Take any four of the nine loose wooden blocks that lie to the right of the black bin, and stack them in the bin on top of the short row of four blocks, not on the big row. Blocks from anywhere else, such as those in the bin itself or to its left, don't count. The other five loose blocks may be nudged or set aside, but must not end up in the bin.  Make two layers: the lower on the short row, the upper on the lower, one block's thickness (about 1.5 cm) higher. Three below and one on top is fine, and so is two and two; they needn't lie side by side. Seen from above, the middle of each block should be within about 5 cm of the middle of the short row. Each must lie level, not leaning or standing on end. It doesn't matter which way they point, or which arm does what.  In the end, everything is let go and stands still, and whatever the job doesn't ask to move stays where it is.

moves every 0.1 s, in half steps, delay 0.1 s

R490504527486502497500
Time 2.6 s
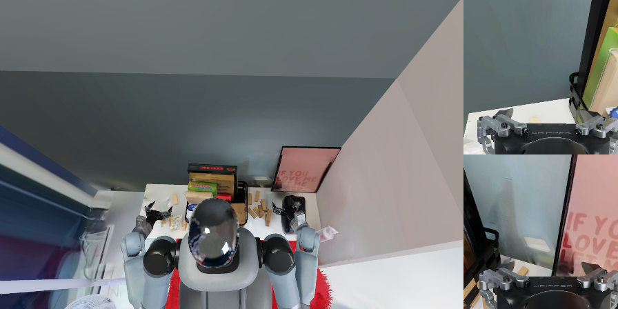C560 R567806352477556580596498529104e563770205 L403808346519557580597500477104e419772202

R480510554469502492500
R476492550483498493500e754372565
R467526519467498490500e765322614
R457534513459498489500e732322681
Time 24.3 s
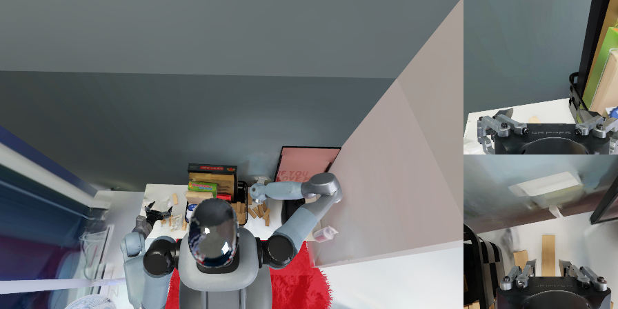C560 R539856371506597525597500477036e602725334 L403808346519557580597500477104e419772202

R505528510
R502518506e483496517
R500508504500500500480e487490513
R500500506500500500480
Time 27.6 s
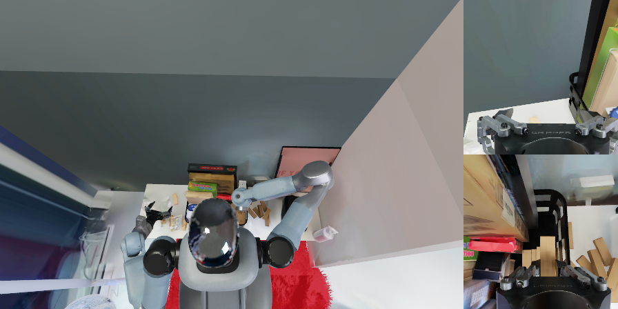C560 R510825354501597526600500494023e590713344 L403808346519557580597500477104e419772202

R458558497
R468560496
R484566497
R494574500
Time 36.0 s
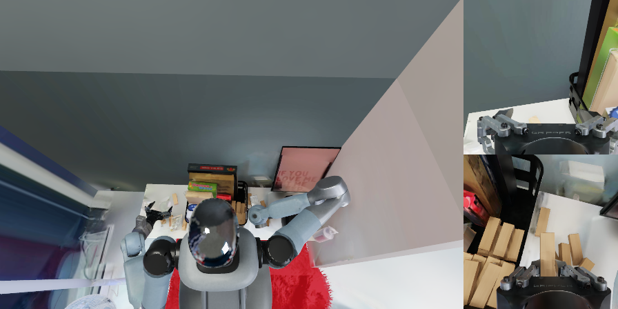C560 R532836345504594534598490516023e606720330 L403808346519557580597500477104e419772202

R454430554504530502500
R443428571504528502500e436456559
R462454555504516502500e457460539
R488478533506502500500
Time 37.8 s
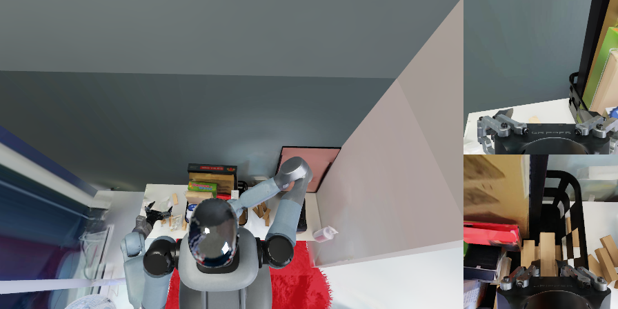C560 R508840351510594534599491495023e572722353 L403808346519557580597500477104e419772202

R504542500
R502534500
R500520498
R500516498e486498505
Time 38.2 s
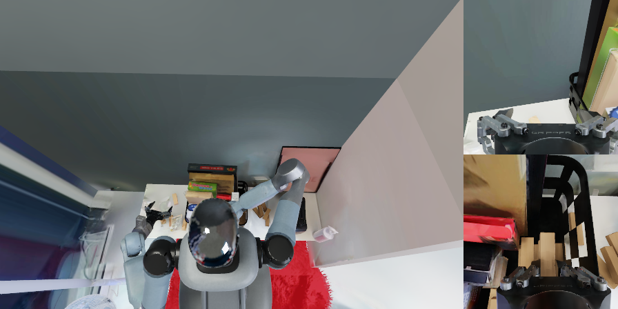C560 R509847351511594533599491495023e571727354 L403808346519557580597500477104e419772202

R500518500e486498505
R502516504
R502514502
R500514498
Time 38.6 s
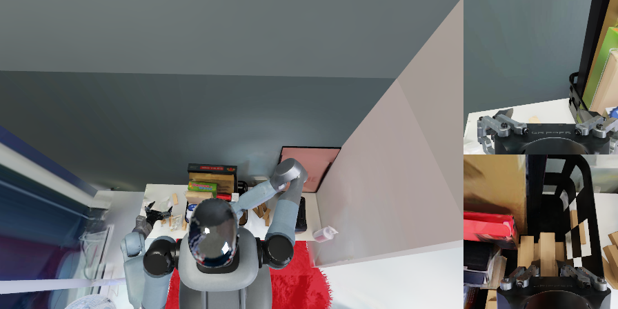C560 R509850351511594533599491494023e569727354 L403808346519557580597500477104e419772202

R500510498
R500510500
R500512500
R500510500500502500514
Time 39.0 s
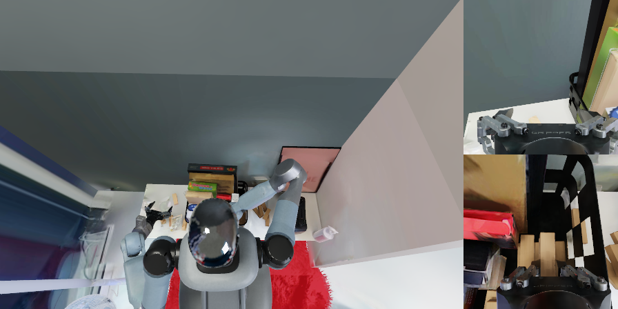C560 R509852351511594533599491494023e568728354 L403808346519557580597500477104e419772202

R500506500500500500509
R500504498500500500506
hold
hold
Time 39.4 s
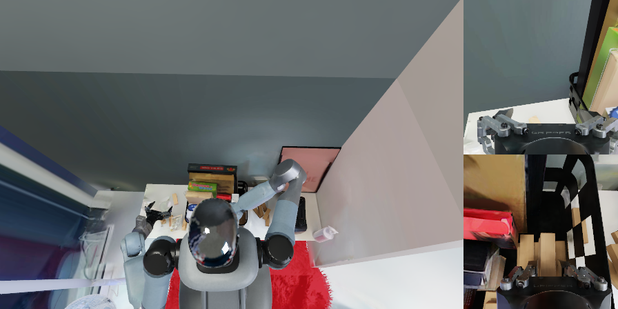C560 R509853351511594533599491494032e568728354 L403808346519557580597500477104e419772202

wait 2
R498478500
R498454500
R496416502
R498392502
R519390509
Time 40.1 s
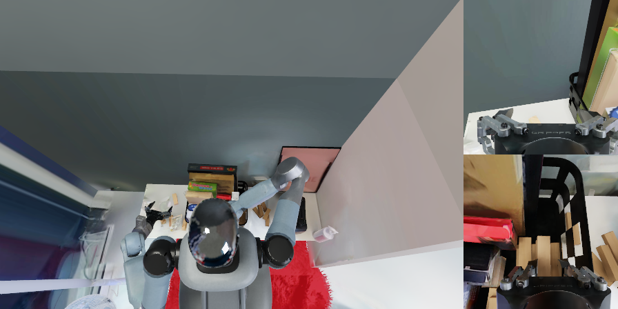C560 R510842351512594533599490493032e572722353 L403808346519557580597500477104e419772202

R543400513
R560434522499498510500
R556464530497496518500
R552484524497500514500
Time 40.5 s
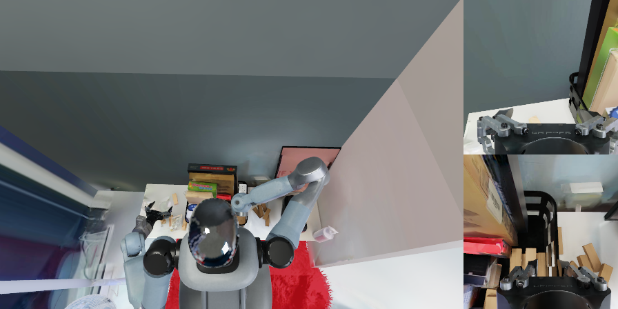C560 R518826355506594532600495496032e589709344 L403808346519557580597500477104e419772202

R544502529497500518500
R545518537496496528500e606514388
R547520535498500522500e583518403
R534536525497502518500
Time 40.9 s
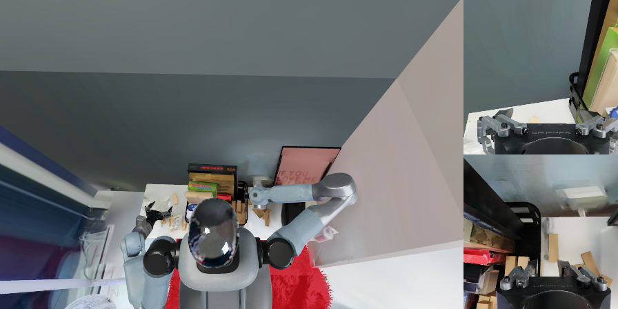C560 R527828361490595530599511498032e609708325 L403808346519557580597500477104e419772202

R519556517496498522500
R529566514494500521500
R523542508497500510500
R512534505498500506500
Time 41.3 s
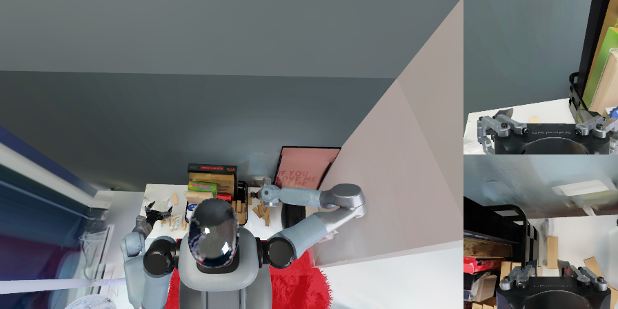C560 R531837365476593527597525499032e615712316 L403808346519557580597500477104e419772202

R500534500499500508500
R506538500498500506500
R502530500498500504500
R502524500498500504500
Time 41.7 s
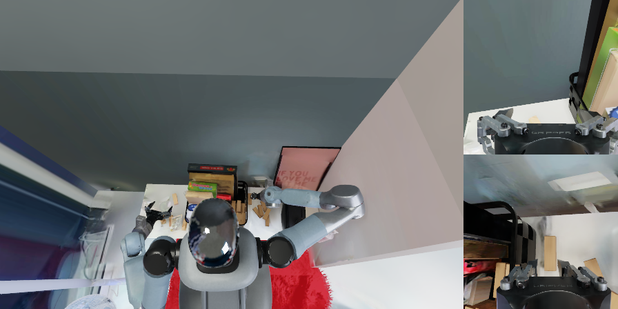C560 R531843365471592527595530500032e616715316 L403808346519557580597500477104e419772202

R502518500
R504516500498500502500
R500514500498500504500
R500514500
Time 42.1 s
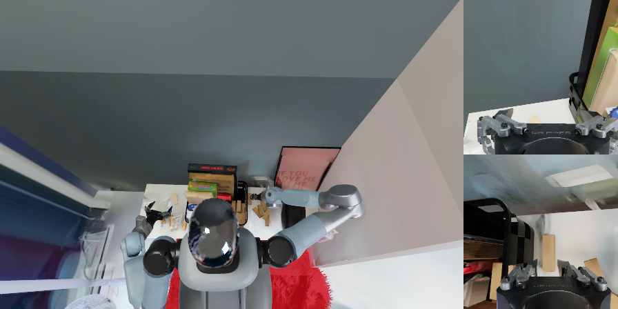C560 R531847365469591526595532499032e615717317 L403808346519557580597500477104e419772202

R502514500500500502500
R500512500
R502508498
hold
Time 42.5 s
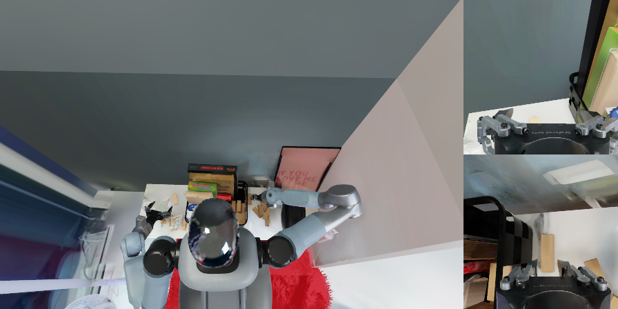C560 R531849365468591526594533499032e615718317 L403808346519557580597500477104e419772202

hold
hold
R491524509
R483550519
R483550519
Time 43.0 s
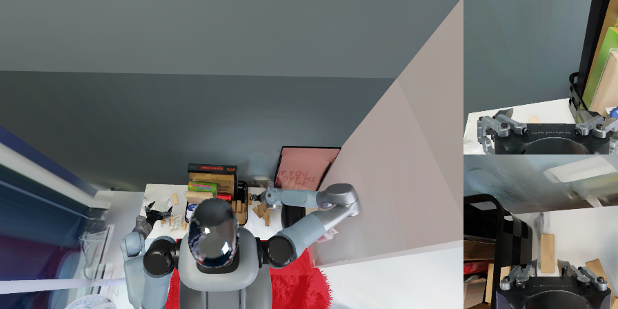C560 R530853366468591526594534500032e613719320 L403808346519557580597500477104e419772202

R489538517
R493524511
R495516508
R496506506500500502485
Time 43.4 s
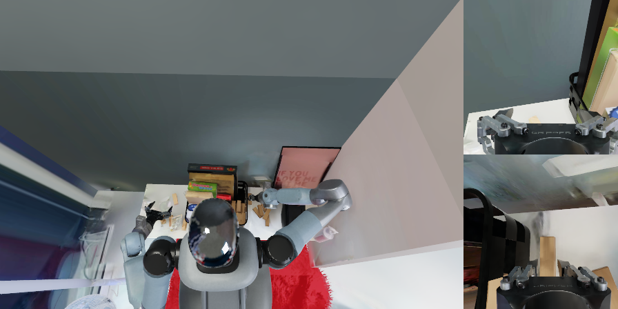C560 R528860368468591526594533500032e609723326 L403808346519557580597500477104e419772202

R496500504500500502485e495494508
R500498504500500500489e494492506
R500498502500500500493
R500498502500500500493
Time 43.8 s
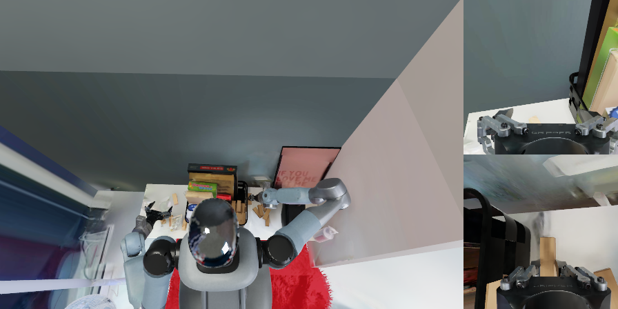C560 R527861368467591525594534500024e608723327 L403808346519557580597500477104e419772202

R500498502500500500493
R500474500
R500450500
R495414490500502496490
R494392480500504494490
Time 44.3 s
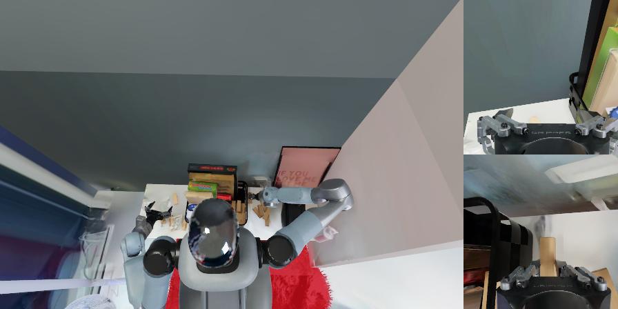C560 R529854368469592526595533499024e610720324 L403808346519557580597500477104e419772202

R483380467502502496490
R483382459502502496490
R482390441500502496490
R483398433502502496490
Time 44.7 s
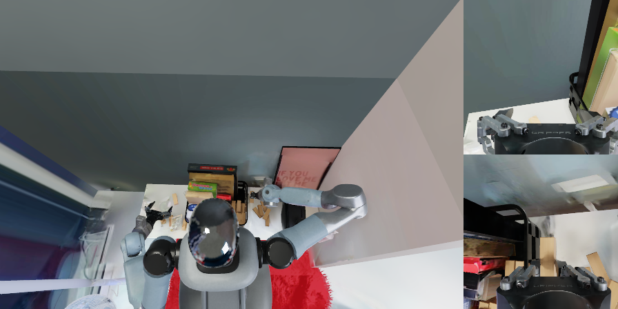C560 R529833362475593526596527495024e616711314 L403808346519557580597500477104e419772202

R482438453
R485476483
R496496500
hold
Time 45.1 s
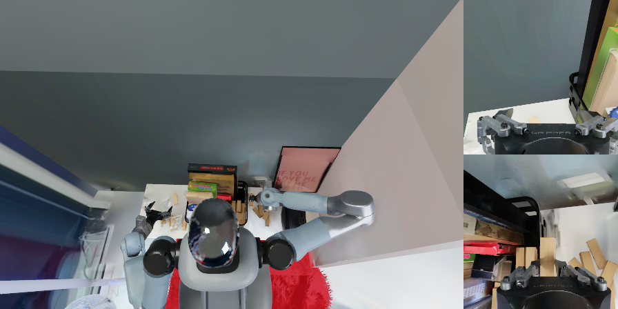C560 R527823355476593527596526494024e618708309 L403808346519557580597500477104e419772202

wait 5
R470502498
R440504497
R425508492
R455506491
R457514493
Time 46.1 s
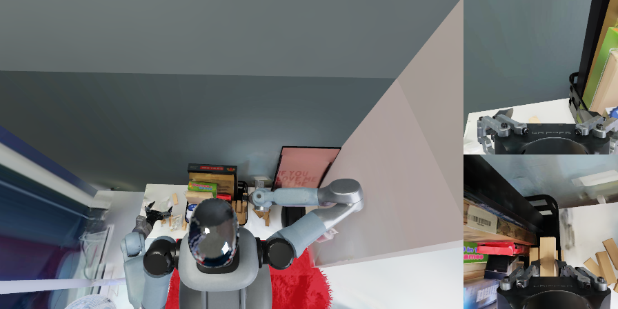C560 R516823355476593527596526495024e611708322 L403808346519557580597500477104e419772202

R444522496
R429526495
R450546498e452552556
R468564498e465564539
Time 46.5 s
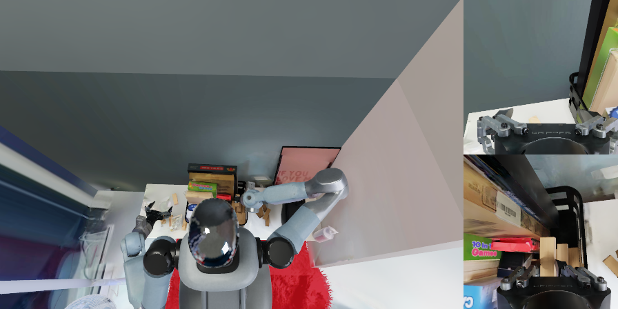C560 R505827354476593528596526495024e601711334 L403808346519557580597500477104e419772202

R480574498
R484568499
R496560500
R504552498
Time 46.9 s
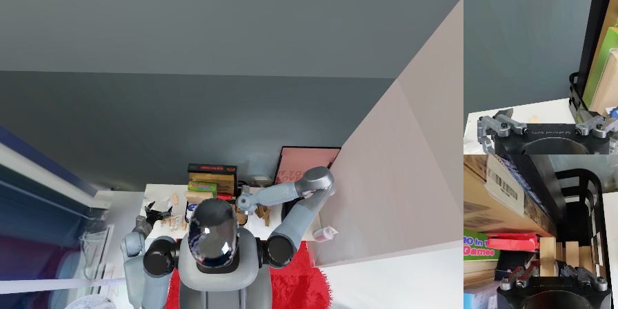C560 R500839354476593527596527495024e595721340 L403808346519557580597500477104e419772202

R502542498
R502536498
R502530498
R504526500e483502513
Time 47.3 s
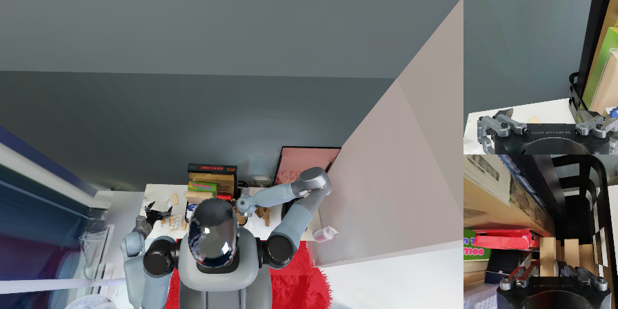C560 R500846354476593527596526495024e593725342 L403808346519557580597500477104e419772202

R504520498e481496513
R506516502
R504516502
R502516500
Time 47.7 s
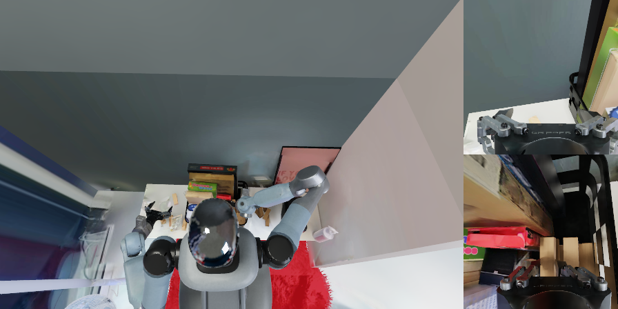C560 R500849354476593527596526495024e590726344 L403808346519557580597500477104e419772202

R504518498
R504512498500500498514e487496509
R504508498500500498508e487492509
R502504502500500500506
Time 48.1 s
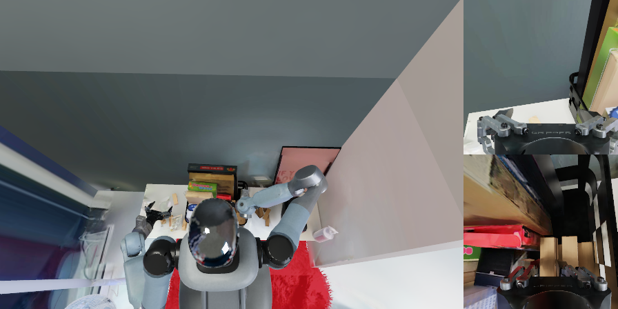C560 R500852354476593527596526494028e589726344 L403808346519557580597500477104e419772202

R504504502
R504504500
R504504500
R504502500
hold
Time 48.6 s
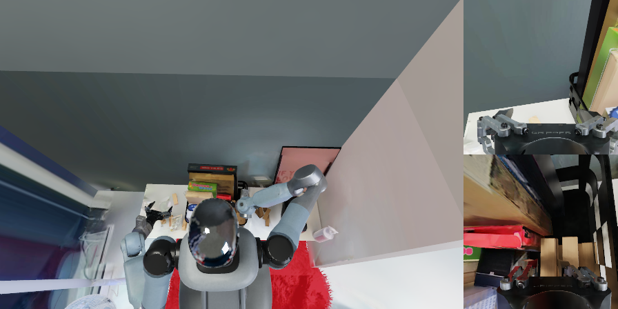C560 R500852354476593527596526494032e588726345 L403808346519557580597500477104e419772202

hold
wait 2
R500484500
R500466500
R502430500
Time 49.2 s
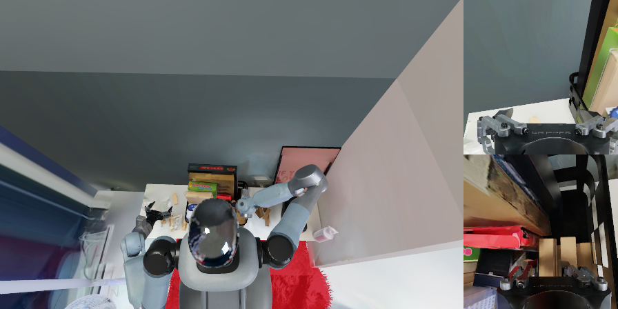C560 R501850354477594527596526494032e589724344 L403808346519557580597500477104e419772202

R504406500
R518398501
R534404497e573454434
R554418496500500498519e580464418
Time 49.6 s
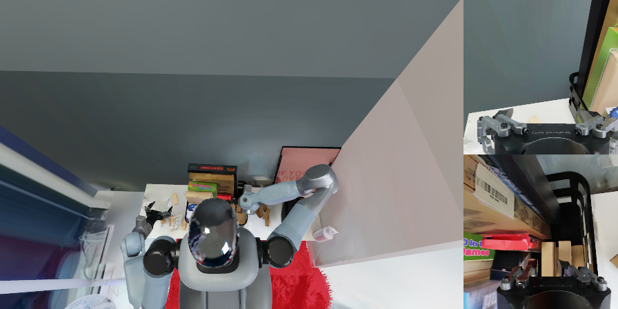C560 R505834354477594526597525494032e597714338 L403808346519557580597500477104e419772202

R562428493500500498519
R564440493497498484513
R565452489494498472500
R562452493496498468500
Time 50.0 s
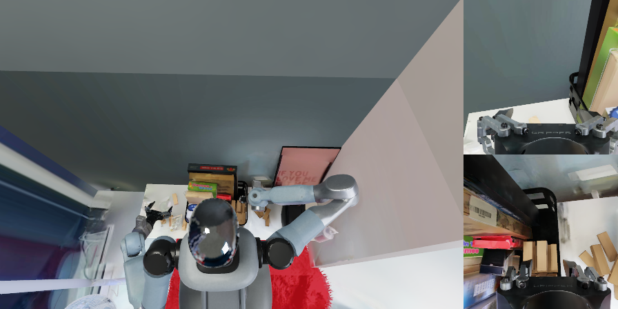C560 R519821351485596523598517493050e609706325 L403808346519557580597500477104e419772202

R564452491494498468500e500478494
R534468495497496482500e504496494
R504486504
R498496500
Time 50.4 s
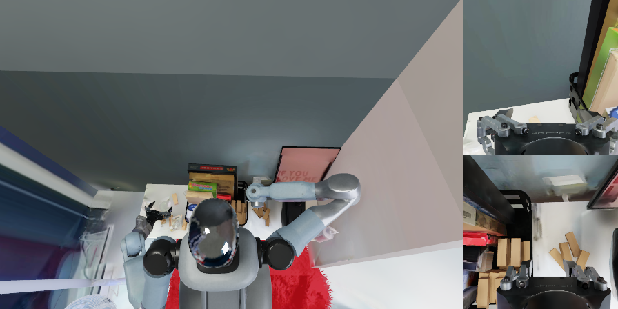C560 R529814350502598520600500494050e608702324 L403808346519557580597500477104e419772202

hold
hold
hold
hold
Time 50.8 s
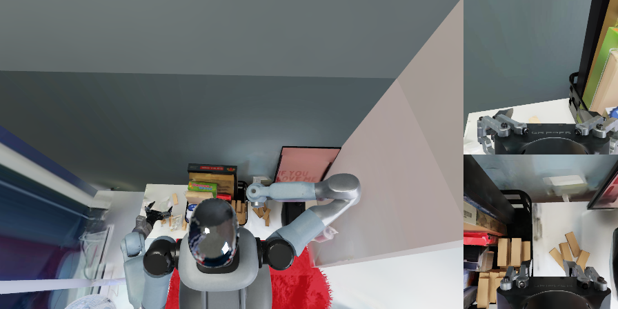C560 R529814350502598520600500494050e608702324 L403808346519557580597500477104e419772202

hold
hold
hold
hold
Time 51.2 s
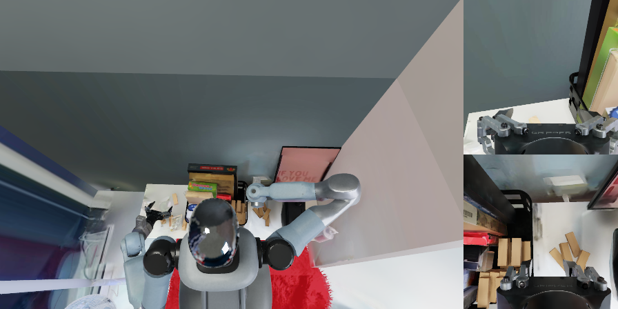C560 R528814350502598520600500494050e608702324 L403808346519557580597500477104e419772202

hold
hold
hold
hold
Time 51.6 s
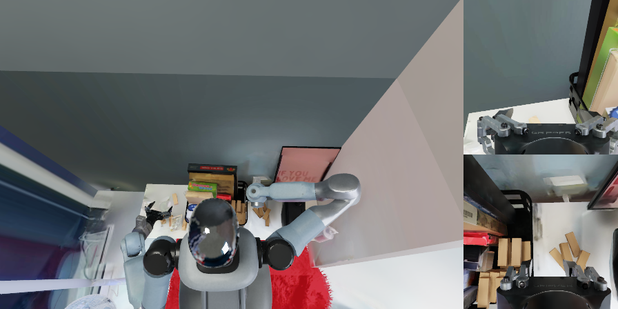C560 R528814350502598520600500494050e608702324 L403808346519557580597500477104e419772202

done
